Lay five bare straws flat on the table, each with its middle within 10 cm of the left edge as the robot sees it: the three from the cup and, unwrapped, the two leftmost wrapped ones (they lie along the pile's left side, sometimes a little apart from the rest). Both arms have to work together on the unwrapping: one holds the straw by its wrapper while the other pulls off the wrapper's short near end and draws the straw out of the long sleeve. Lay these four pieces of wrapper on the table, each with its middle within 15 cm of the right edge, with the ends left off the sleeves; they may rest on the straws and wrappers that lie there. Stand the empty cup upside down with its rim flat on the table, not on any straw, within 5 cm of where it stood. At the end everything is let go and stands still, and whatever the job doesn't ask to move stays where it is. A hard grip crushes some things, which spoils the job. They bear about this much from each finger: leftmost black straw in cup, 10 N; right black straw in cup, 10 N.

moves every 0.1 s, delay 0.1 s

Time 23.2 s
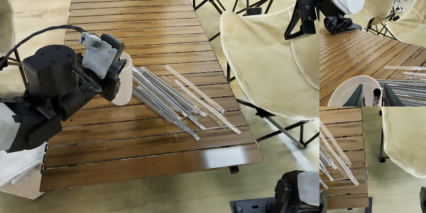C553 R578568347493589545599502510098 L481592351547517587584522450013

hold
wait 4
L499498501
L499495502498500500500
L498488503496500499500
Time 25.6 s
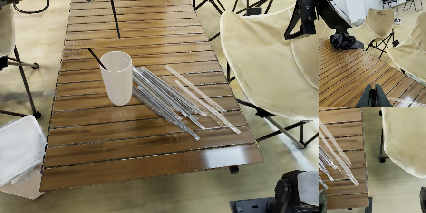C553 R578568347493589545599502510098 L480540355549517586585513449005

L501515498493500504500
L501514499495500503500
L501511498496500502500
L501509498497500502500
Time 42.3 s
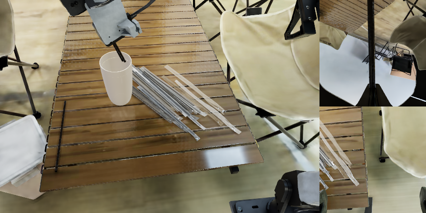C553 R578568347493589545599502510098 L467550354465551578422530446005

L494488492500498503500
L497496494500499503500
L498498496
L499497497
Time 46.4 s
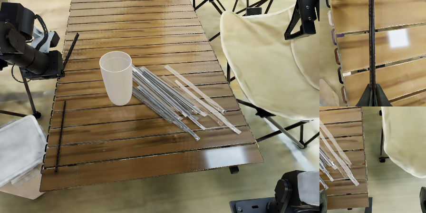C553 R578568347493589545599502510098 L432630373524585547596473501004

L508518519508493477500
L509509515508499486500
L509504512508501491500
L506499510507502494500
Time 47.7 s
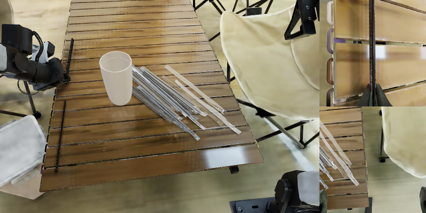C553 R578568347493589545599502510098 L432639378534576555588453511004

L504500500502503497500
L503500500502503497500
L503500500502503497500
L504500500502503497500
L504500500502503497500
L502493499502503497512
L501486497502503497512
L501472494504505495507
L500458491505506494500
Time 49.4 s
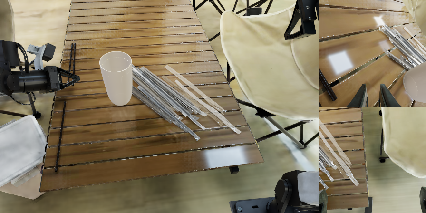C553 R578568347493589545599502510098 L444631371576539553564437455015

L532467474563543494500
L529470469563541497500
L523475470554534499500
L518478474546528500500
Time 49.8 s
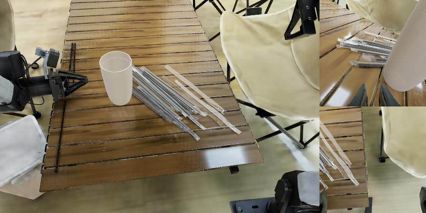C553 R578568347493589545599502510098 L452627367593511536537465414015

L511482481533520500500
L505486486523514500500
L502491489516509500500
L501495490511507500500
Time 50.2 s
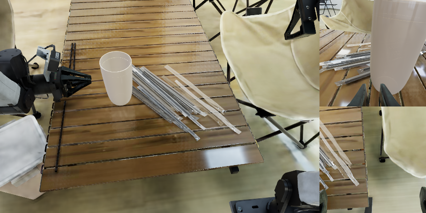C553 R578568347493589545599502510098 L455623364597503523523489403015

L501497491509506500500
L501498491507506500500
L501499491506506500500
L501499492505506500500
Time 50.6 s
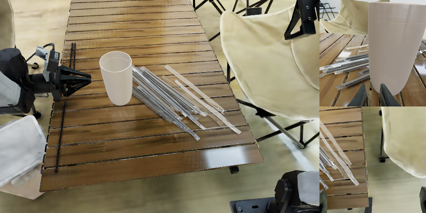C553 R578568347493589545599502510098 L455622364597502522522493403015

L501499492505505500500
L501499492505505500500
L501499492505505500500
L501499492505505500500
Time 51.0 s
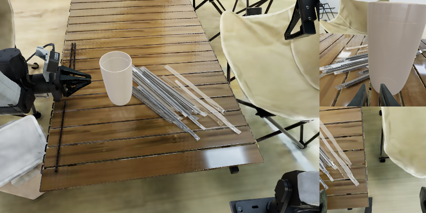C553 R578568347493589545599502510098 L455622364598502522522493403015

L501499492505505500500
L501499492504505500500
L501499492504505500500
L501499493503505500500
L500498494503504500500
L500498495503504500500
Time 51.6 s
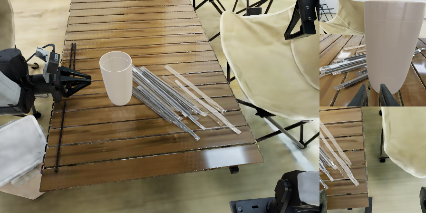C553 R578568347493589545599502510098 L455623363598502521521494402015

L500497495503503499500
L500496496503503499500
L500496496504503499500
L500498495503503500500
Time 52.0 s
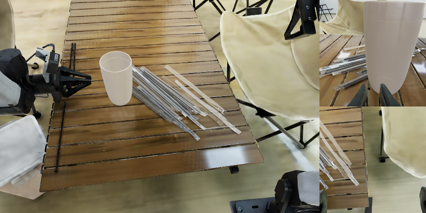C553 R578568347493589545599502510098 L455623363598502520521495402015

L500498495502503500500
L500498495502503500500
L500497495502503500500
L500496495503503500500
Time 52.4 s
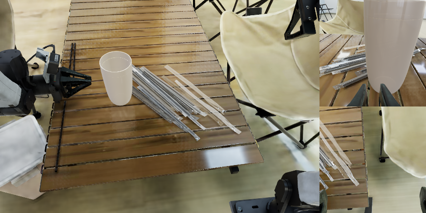C553 R578568347493589545599502510098 L455623363598502520521494402015

L500496495503503500500
L500495495504503500500
L500495496504503500500
L502495495504504500540
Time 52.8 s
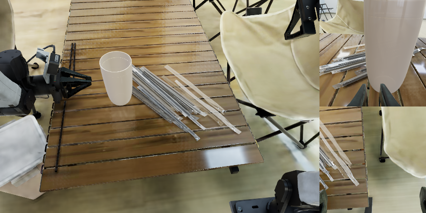C553 R578568347493589545599502510098 L455623363598502520521494402015

L504496495503504500540
L508498494503506500540
L512500494503507500540
L515502494504508500535
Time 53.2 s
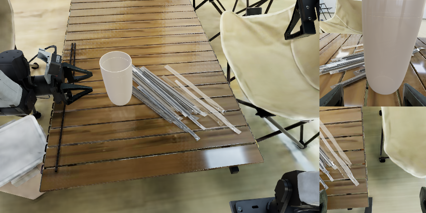C553 R578568347493589545599502510098 L457624363598502519519494402072

L517504494503508499516
L521507494502509499500
L524509493502510499500
L529506493503511499500
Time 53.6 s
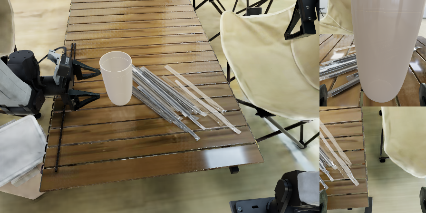C553 R578568347493589545599502510098 L463626362599502513513494401097

L531504494504512499500
L530503494503512499500
L528502494502511500500
L520501494502509500500
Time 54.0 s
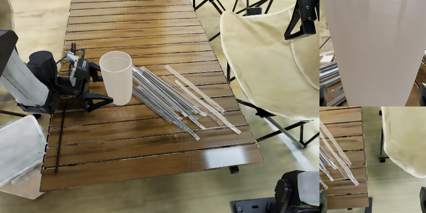C553 R578568347493589545599502510098 L473628361600501503503496400097

L514501495501507500500
L506501496501505499500
L502501496501504499500
L500501496502503499500
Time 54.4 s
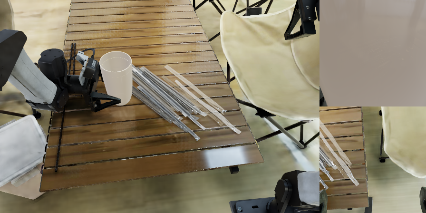C553 R578568347493589545599502510098 L478628361600502498498496400097

L500500496502503499500
L500499496502503499500
L500499496502503499500
L500500496502503499500
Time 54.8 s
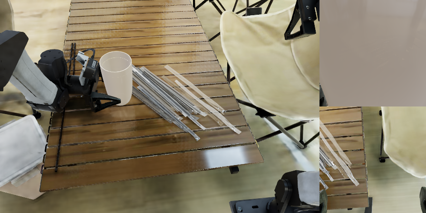C553 R578568347493589545599502510098 L478628361600501498498495400097

L500500496502503500500
L500500496502503500500
L500500496502503500500
L500497496503503499500
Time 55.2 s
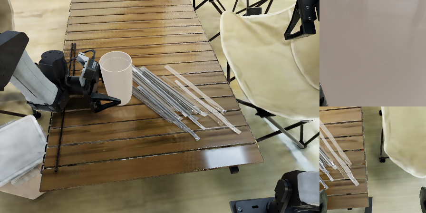C553 R578568347493589545599502510098 L478629361600502498498494400097

L500495497504503499500
L500495497504503499500
L500496497503503499500
L500495497503503499500
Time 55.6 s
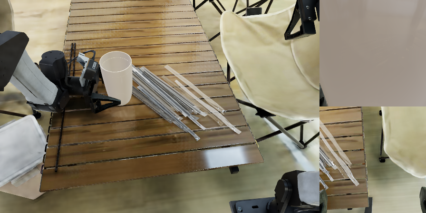C553 R578568347493589545599502510098 L478629361600502498498494400097

L500495497503503499472
L500496497503503499472
L500495497504503499484
L500496497504503499494
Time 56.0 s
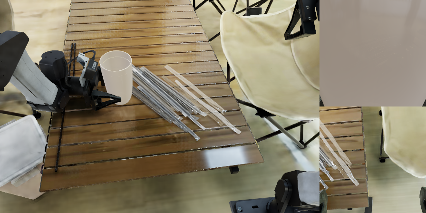C553 R578568347493589545599502510098 L478629361600502498498494400076

L500495497504503499494
L500496497504503499494
L500496497504503499504
L500496497504503499500
L500489497504503499500
L500482497504503499500
L499469497499503499500
L499456497494503500500
L498452496479502501500
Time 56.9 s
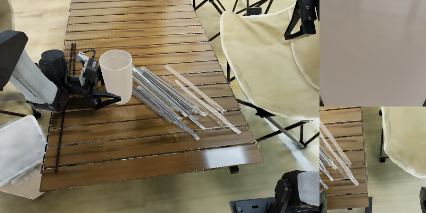C553 R578568347493589545599502510098 L478627361600502497497493400076

L497456494465502502500
L495470491449502503500
L494481490438501503500
L494482490433501503500
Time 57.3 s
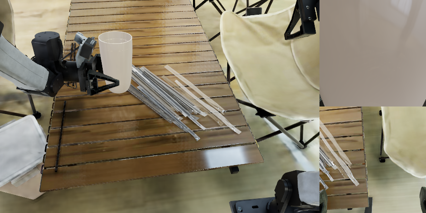C553 R578568347493589545599502510098 L478615360600502497498463407076

L494479491432501503500
L493475491432501503500
L492472492433500503500
L491472493433500502500
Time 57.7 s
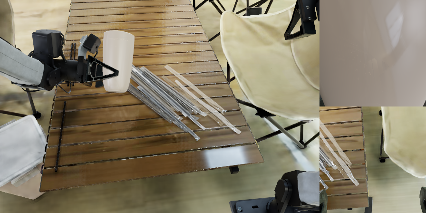C553 R578568347493589545599502510098 L478612358600504496501413450076

L491474493433500502500
L491478492433500502500
L491481492432500501500
L491482491433500501500
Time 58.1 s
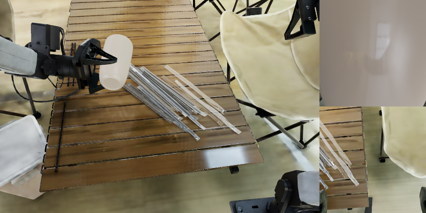C553 R578568347493589545599502510098 L476609358600506496506401513076

L491481491433499500500
L491481490433499500500
L492479491433499499500
L492479491434499499500
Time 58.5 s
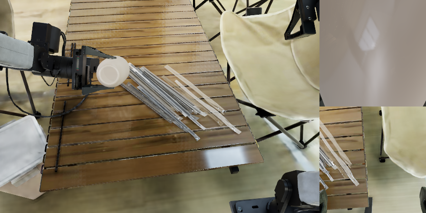C553 R578568347493589545599502510098 L475609357600507496508430571076

L492479491434499498500
L492486492442499498500
L493492492450499497500
L494502494465500496500
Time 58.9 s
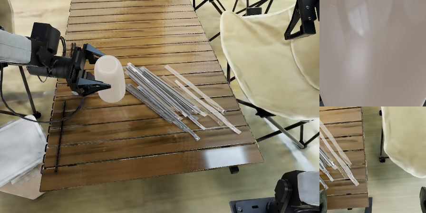C553 R578568347493589545599502510098 L474608356600507495506481598076

L495510495477500495500
L496513496485500495500
L496511497490500495500
L496505496494500495500
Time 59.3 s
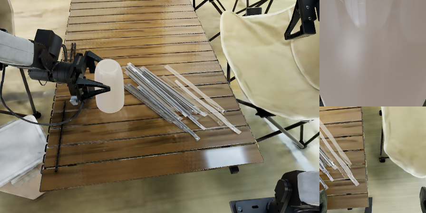C553 R578568347493589545599502510098 L473612355600507494505501600076

L496503496495500495500
L496503495495500496500
L496503496495500496500
L496503495495500497500
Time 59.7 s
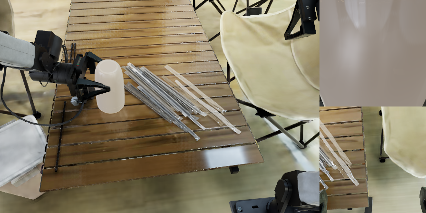C553 R578568347493589545599502510098 L473612355600505494506501600076

L496503495495500497500
L496503495495500497500
L496503495495500497500
L496503495495500497500
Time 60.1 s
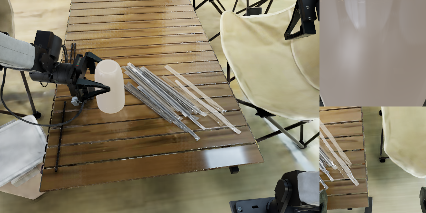C553 R578568347493589545599502510098 L473612355600505494506501600076

L496503495495500497500
L496503495495500498500
L496503495495500498500
L496503495495500498500
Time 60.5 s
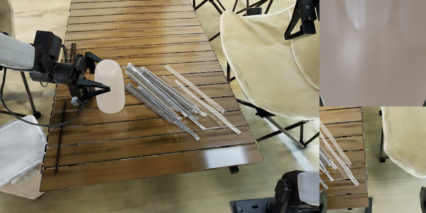C553 R578568347493589545599502510098 L473612355600504494506501600076

L496503495495500498500
L496503495495500498500
R500500500500500500460 L496503495495500498523
R500500500500500500460 L496503495495500498523
R500500500500500500460 L496503495495500498515
R500500500500500500461 L496503495495500498500
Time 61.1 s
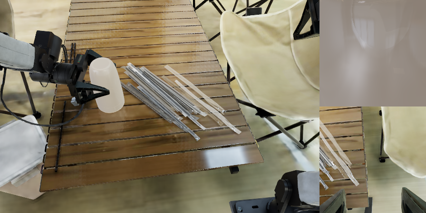C553 R578568347493589545599502510055 L473612355600504494506501600097

R500500500500500500469 L496503495495500498500
R500500500500500500488 L496503495495500498500
L496503495494500498500
L496503495494500498500
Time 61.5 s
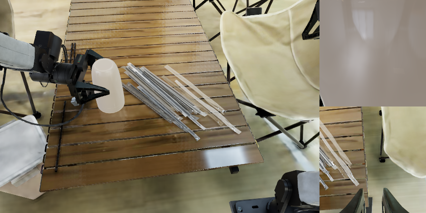C553 R578568347493589545599502510021 L473612355600504494506502600097

L496503495494500498500
L496503495495500498500
L496503495495500498500
R493505503498497501500 L494498496495499498500
R485509507496495502500 L491493496495498498500
R467520514491489504500 L482482497495496497500
R452530520487484506500 L473471497495493497500
R441536524485482507500 L463463497498489498500
R436537525485482508500 L457460496501487499500
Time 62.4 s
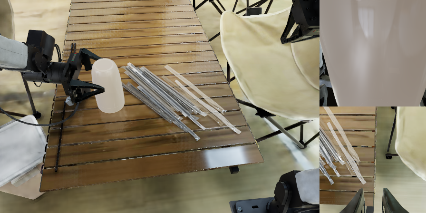C553 R568575351486593534597506523021 L468610356600504500500503600097

R434534526488484508500 L469467490511489506500
R433532526491485507500 L484475485519492513500
R432532525493486507500 L502485477530497523500
R431533525494487507500 L513491471538501530500
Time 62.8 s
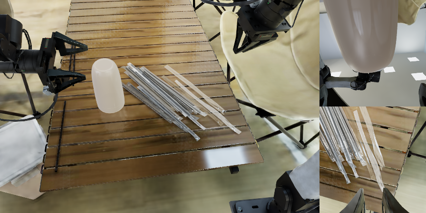C553 R548589358477596515590516540021 L458599356599510513488487598097

R431534525496488506500 L518500466542506535500
R431535525497489506500 L518506465543509538500
R430536525499490506500 L515514465542513540500
R430536525500491507500 L512520465540516542500
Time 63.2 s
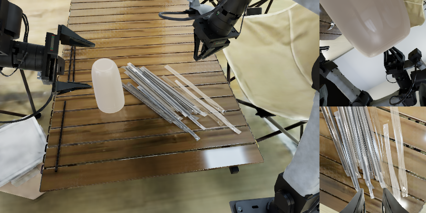C553 R527602365472596505583521552021 L466595346592535516506445584097

R430536525502492508500 L509524464538521543500
R429536524503492508500 L507528463537524544500
R429536524504493509500 L503529463535528544500
R428537524505493510500 L500529463534530544500
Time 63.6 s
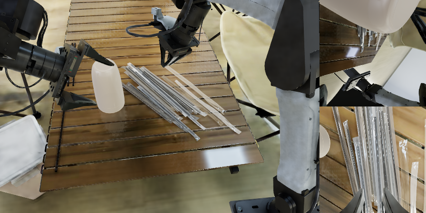C553 R506615372467595502576525560021 L473599335577562516547428551097

R430536523506494510500 L497527466533533543500
R432535522507495510500 L495525467532536542500
R445527517506496509500 L493523469531538541500
R456519513505497508500 L492521471531540540500
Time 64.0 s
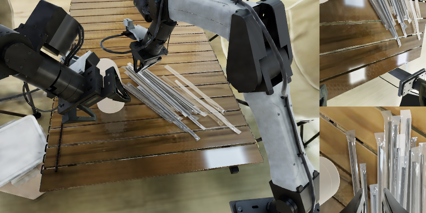C553 R486627378461592505569526567021 L478605323554583516583445505097

R474509508503499506500 L491517473530540537500
R484502506502500505500 L490514475528541535500
R490500503500500504500 L488510483523533529500
R492501500 L487507489519526523500
